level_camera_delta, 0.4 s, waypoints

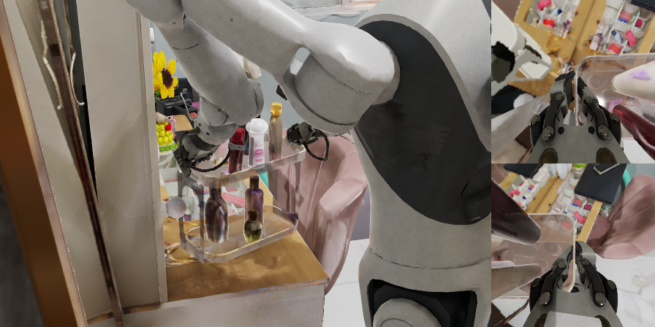R 105 520 1370, -52 56 65, 78 1 62, 4. L -128 518 1217, -42 74 52, 78 0 63, 4. Camera 753, 0 39 92, 100 0 0

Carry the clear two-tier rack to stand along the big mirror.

R489502520500488500496 L508502495500488499496
